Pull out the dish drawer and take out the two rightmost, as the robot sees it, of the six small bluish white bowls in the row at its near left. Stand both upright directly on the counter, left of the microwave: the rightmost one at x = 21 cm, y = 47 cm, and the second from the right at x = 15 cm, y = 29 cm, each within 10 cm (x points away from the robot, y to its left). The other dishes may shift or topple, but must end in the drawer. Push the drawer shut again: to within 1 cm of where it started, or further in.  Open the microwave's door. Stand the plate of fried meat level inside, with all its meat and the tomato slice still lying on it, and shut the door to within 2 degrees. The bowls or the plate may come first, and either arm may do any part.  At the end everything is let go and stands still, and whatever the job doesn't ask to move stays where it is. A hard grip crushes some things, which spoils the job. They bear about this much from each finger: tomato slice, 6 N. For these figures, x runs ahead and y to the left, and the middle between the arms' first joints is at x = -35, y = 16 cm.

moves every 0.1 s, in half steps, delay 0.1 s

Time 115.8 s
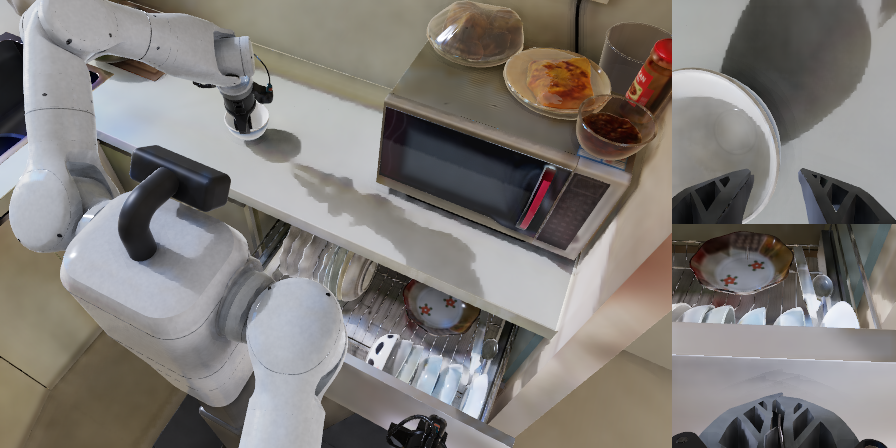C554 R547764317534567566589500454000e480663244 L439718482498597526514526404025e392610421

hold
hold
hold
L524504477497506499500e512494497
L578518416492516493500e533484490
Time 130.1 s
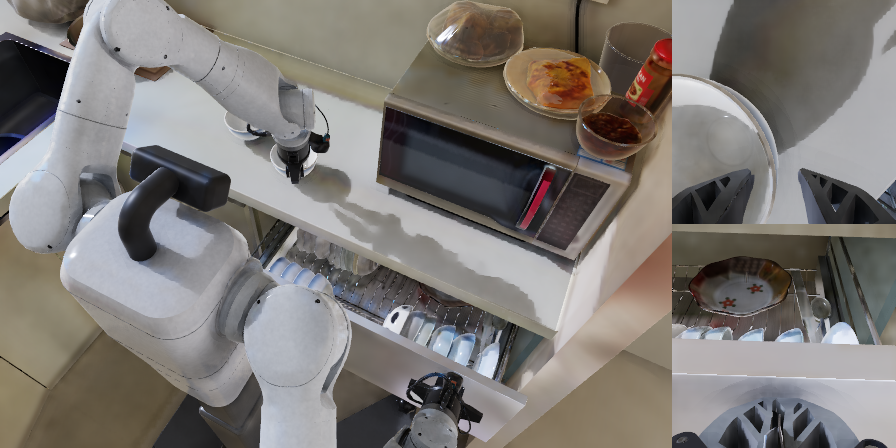C554 R560765342537558572589500454000e490680250 L471722449498596527507527404025e421603411

R517494534505500497500 L501492497
R517494534505498497500 L502492496
R517494534505498497500 L502492496
R517494534505500497500 L501492495e511488482
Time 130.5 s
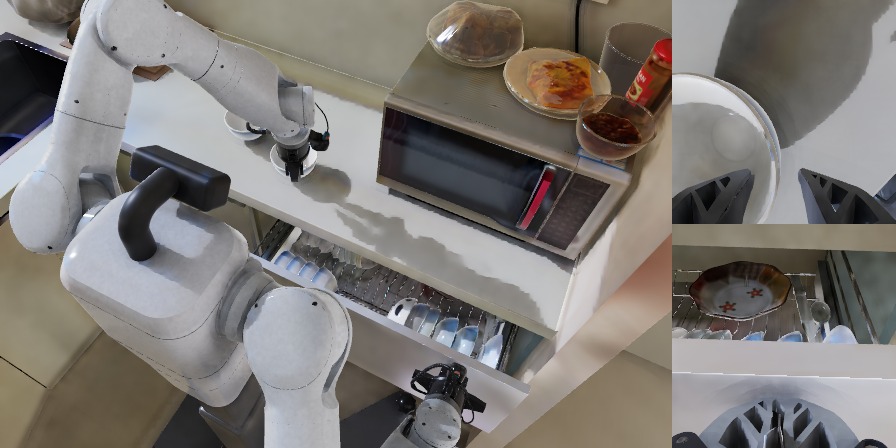C554 R562765347538556573589500454000e492684252 L471720449498596527507527404025e421601410

R517494534505500497500 L501492495e514486480
R517494534505500497500 L500492500
R517494534505500497500 L500492500
R517496534505498497500 L499492498
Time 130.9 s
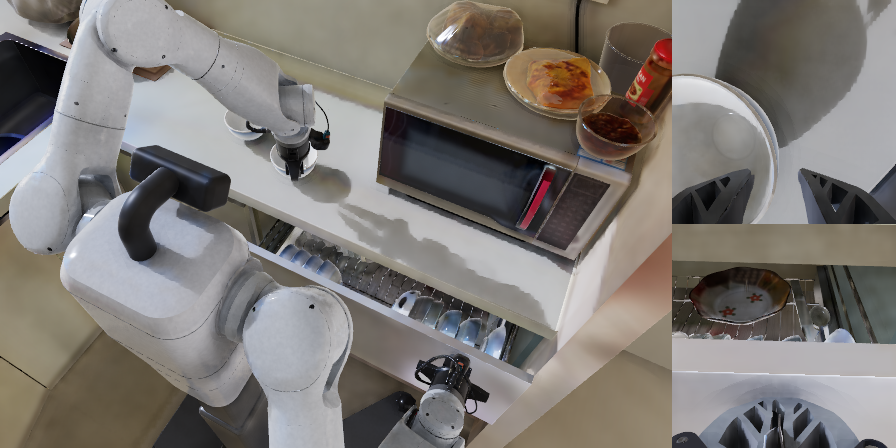C554 R565765352539554575589500454000e495687255 L472719449498596527507527404025e422600408

R516494532505498497500 L501492497
R516494532 L501492497
R516494532505500497500 L501492497
R517494534505500497500 L500492496e511488482
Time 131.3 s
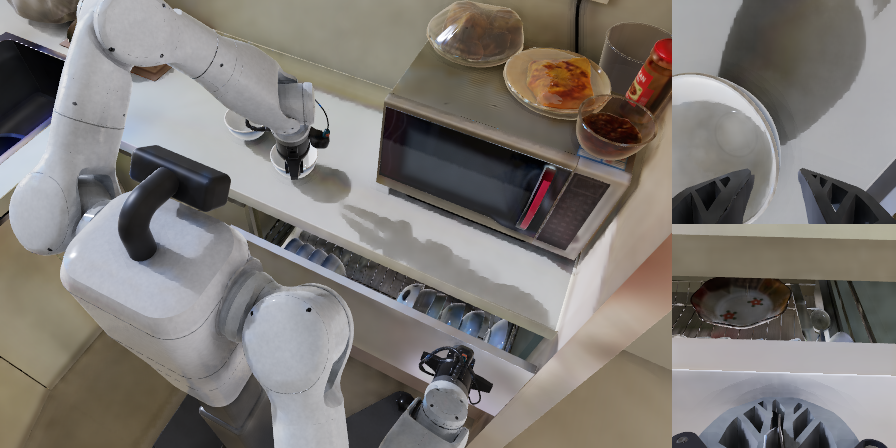C554 R568765358539552576589501454000e497690258 L471718448498596527507528404025e422599407

R517494534505500497500 L502492496e512488481
R517494534 L500490500
R516494532504498495500 L500492500
R516494532504498495500 L499492498
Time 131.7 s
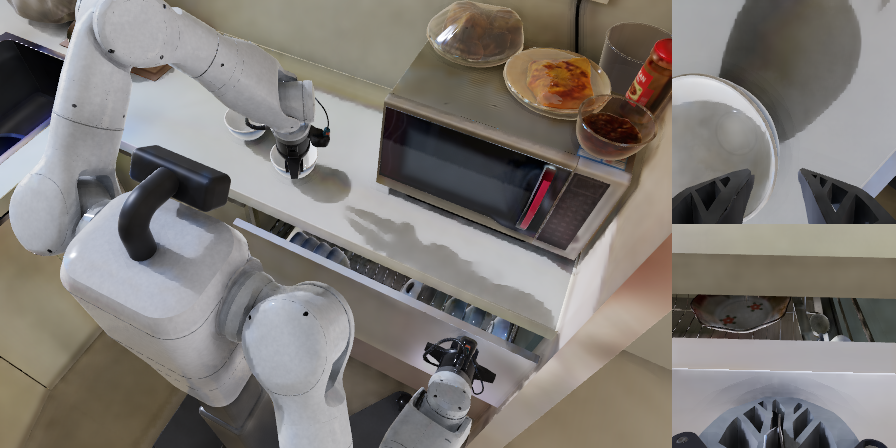C554 R571765363540549577589500454000e500694261 L472716448498596527507527404025e423597405

R516494532505500497500 L500492496
R516494532 L501492497
R516494532505500497500 L502492496
R515494530505500497500 L501492497e509490483
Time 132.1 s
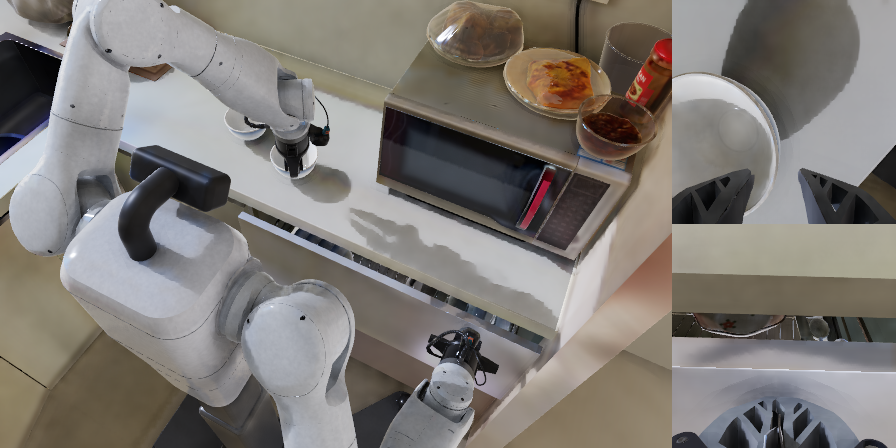C554 R573765369541547578589500454000e502697265 L471715447498596527507527404025e422596404

R514494529 L501492497e511490482
R513494527503498498500 L500492500
R512494525 L500494500
R509494516
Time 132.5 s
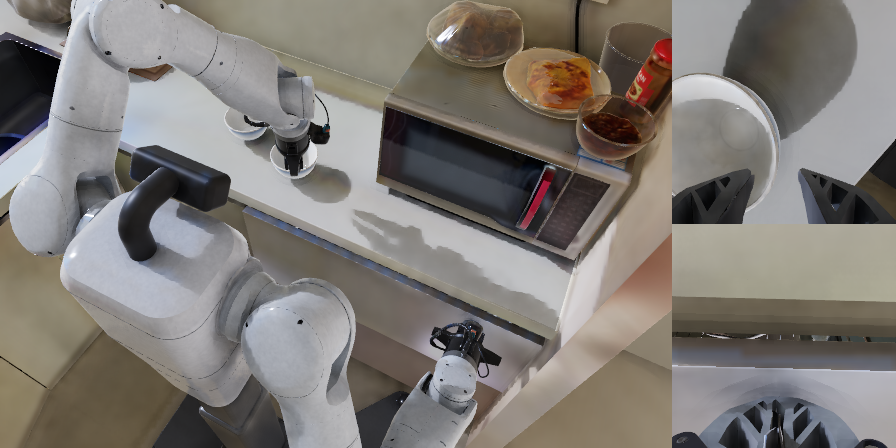C554 R576765373541545579589501454000e504699268 L472713447498596527507527404025e423595402

R502490503502500496530 L501496497
R497490495501500497530 L501494497
R494490490500500500520 L501494497
R494492490 L501496497
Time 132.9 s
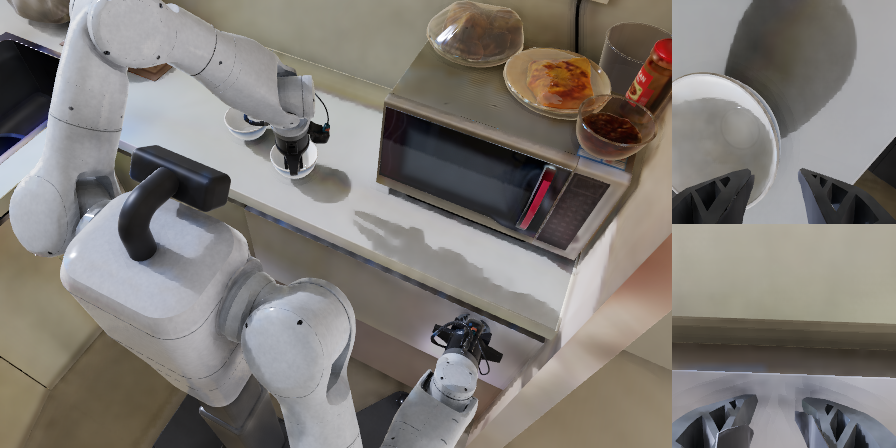C554 R576763374541544580589500454028e504699268 L472713447498596527507527404025e423595401

R494494490 L501496497
R495494491 L501494497e510494485
R495496491 L501494497e512494484
R496496493 L500496500
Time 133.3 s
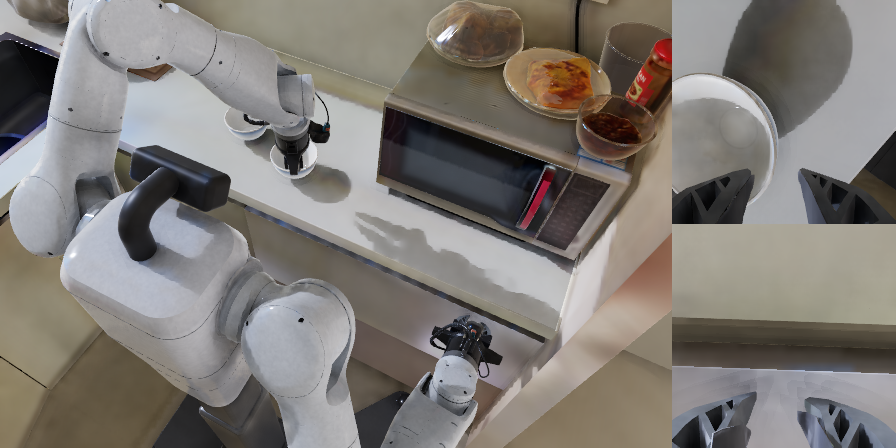C554 R575762372541544580589500454029e503698266 L472712446498596527507527404025e423594400

R496496493 L500498500
R496494493 L500498500
R496496493 L500496500
R494496494 L500496500
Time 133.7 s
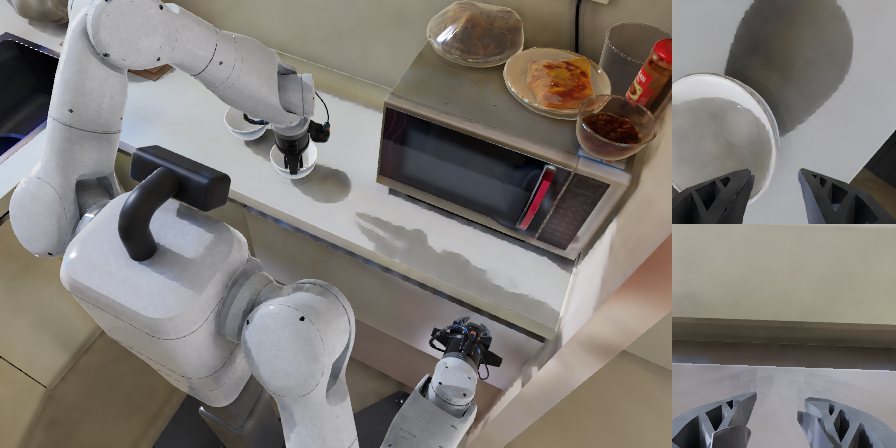C554 R575761371541544580589500454029e502697265 L472711446498596527507527404025e424593399

R495496496 L500496500
R497496495 L499496498
R496496493
R496496493 L501498497
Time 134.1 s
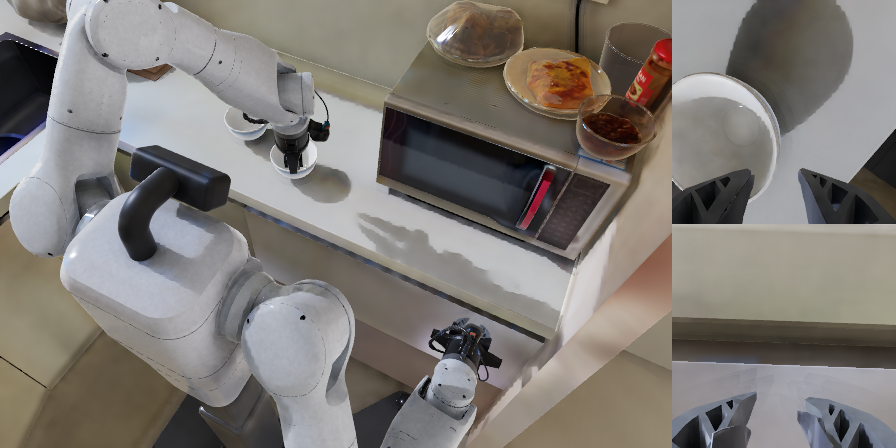C554 R574760370541544580589500454029e502696264 L472711446498596527507527404025e424593399

R497496495 L501498497e509496488
R495496496 L502496499e509496488
R496498498
hold
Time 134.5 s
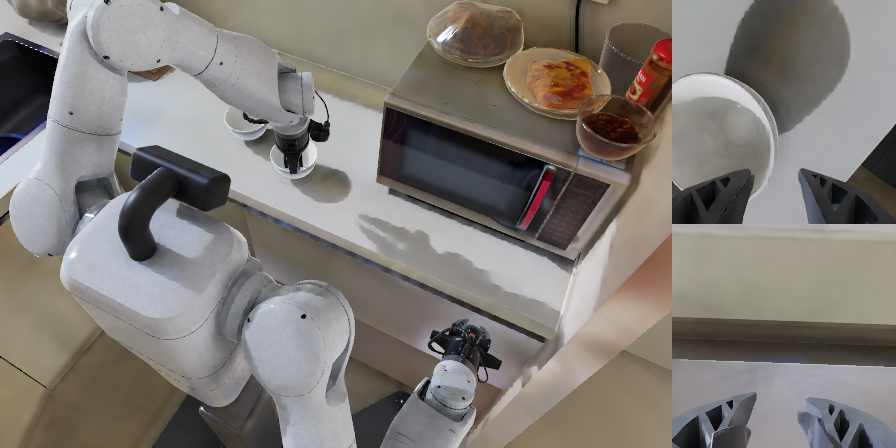C554 R574759369541544580589500454029e501695263 L472710446498596527507527404025e424593398

hold
hold
hold
hold
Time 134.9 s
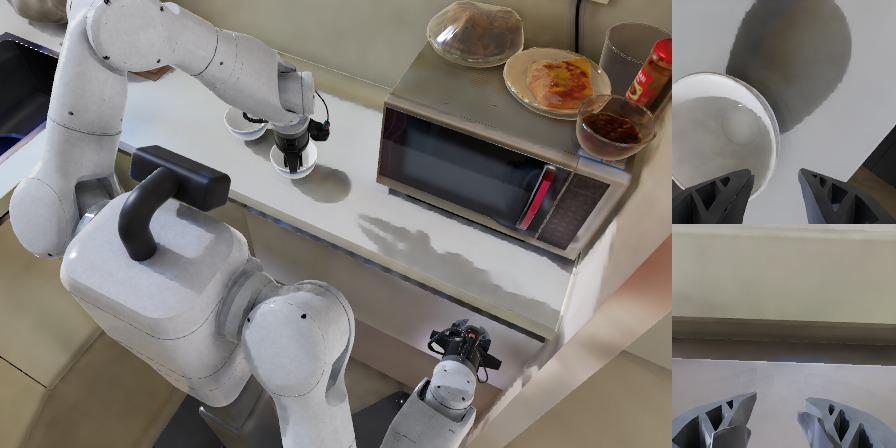C554 R574759369541544580589500454029e501695263 L472710446498596527507527404025e425592397

hold
hold
hold
hold
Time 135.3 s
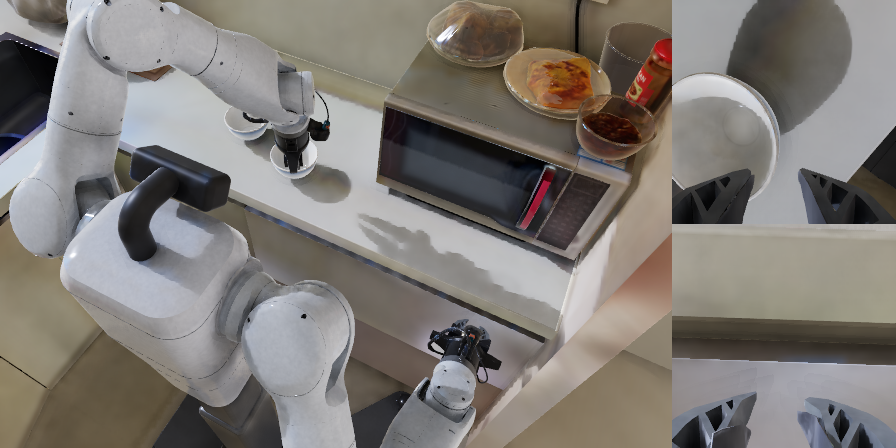C554 R573759369541544580589500454029e501695263 L472710446498596527507527404025e425592397

hold
hold
hold
hold
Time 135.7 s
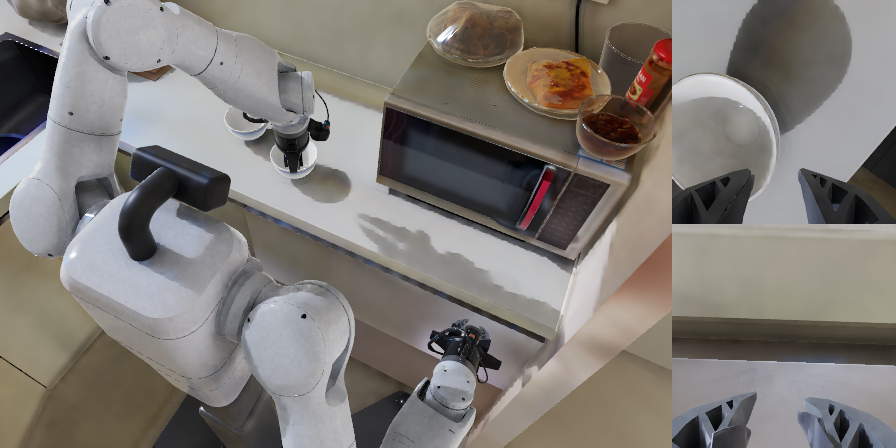C554 R573759369541544580589500454029e501695263 L472710446498596527507527404025e425592397

done
